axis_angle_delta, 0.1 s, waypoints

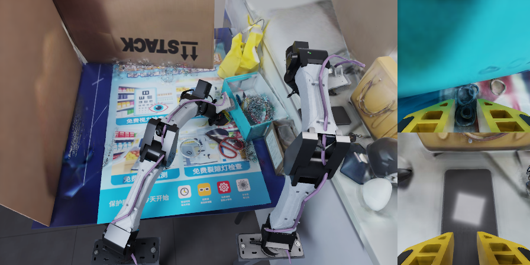R 364 -404 266, 2 -73 -69, -100 -5 2, 20. L 510 -147 12, 6 -81 -59, -100 -7 0, 19. Camera -114 12 837, 56 -3 -83, -4 -100 1

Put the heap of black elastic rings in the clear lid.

right position: -0.1 0.0 0.3; rotation: 0.41 -0.65 0.64 0.9; gripper: 1.9
left position: -0.2 0.4 0.0; rotation: 0.65 0.76 -0.03 1.3; gripper: 0.0
